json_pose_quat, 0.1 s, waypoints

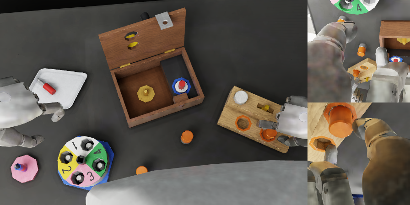R 329 -266 64, 9 7 -99, -70 -71 -12, 34, tips -49 -76 197, -46 -115 196, -22 -77 97, -3 -81 92, 17 -86 82. L 361 237 210, -11 -13 -99, 77 -64 0, 35, tips -45 80 196, -43 123 196, -17 81 98, 1 83 91, 21 85 83. Camera 196 38 899, 27 -3 -96, -10 -99 0
{"right": {"position": [0.329, -0.266, 0.064], "rotation": [0.051, -0.923, 0.380, -0.028], "gripper": 0.034, "thumb": [-0.049, -0.076, 0.197], "index": [-0.046, -0.115, 0.196], "middle": [-0.022, -0.077, 0.097], "ring": [-0.003, -0.081, 0.092], "little": [0.017, -0.086, 0.082]}, "left": {"position": [0.361, 0.237, 0.210], "rotation": [0.038, 0.903, 0.422, -0.077], "gripper": 0.035, "thumb": [-0.045, 0.080, 0.196], "index": [-0.043, 0.123, 0.196], "middle": [-0.017, 0.081, 0.098], "ring": [0.001, 0.083, 0.091], "little": [0.021, 0.085, 0.083]}}

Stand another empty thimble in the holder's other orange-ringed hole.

{"right": {"position": [0.331, -0.264, 0.087], "rotation": [0.050, -0.922, 0.382, -0.024], "gripper": 0.036, "thumb": [-0.048, -0.077, 0.197], "ring": [-0.003, -0.081, 0.091]}, "left": {"position": [0.361, 0.236, 0.210], "gripper": 0.038, "thumb": [-0.045, 0.080, 0.195], "index": [-0.043, 0.122, 0.195], "middle": [-0.018, 0.081, 0.098]}}
